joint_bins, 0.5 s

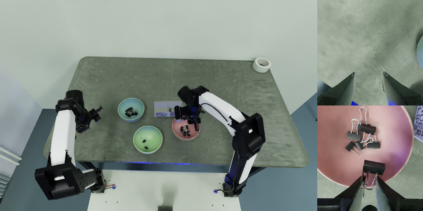R joints 34 104 86 -71 9 -60, 305 -141 106, 7 -13 -99, 100 7 6, 15. L joints 13 69 64 -69 4 -29, 238 345 163, 24 0 -97, 65 -74 16, 35. Camera -162 34 922, 56 0 -83, 2 -100 1

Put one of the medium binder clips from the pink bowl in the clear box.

130 186 211 103 129 130 0 128 128 128 128 128 128 99
